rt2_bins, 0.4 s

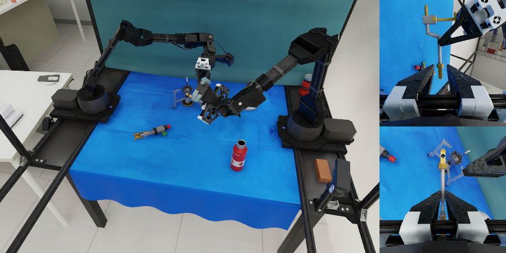R -40 -48 159, 66 55 -50, 74 -38 55, 7. L 19 -26 192, -80 3 -60, -60 0 80, 21. Camera -819 -128 792, 70 13 -70, 17 -99 -1

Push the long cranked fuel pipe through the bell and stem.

0 128 128 128 128 128 128 255 128 128 128 128 128 128 152
